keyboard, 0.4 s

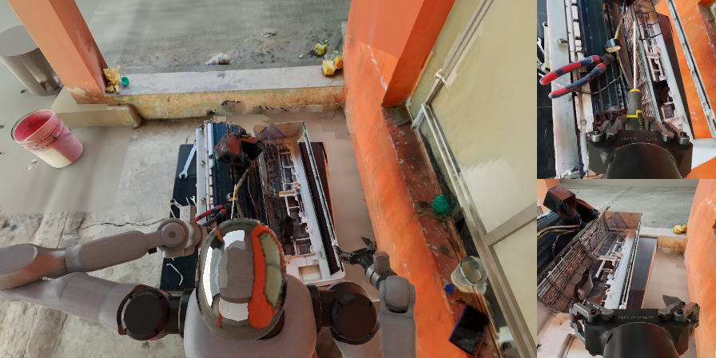R 294 1115 450, -24 58 78, 95 0 30, 102. L -139 1071 457, 42 82 38, 90 -42 -9, 31. Camera 1331, 0 84 54, 100 0 0

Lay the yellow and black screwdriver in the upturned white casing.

L> d47 f3 s4 k1 j1 x31
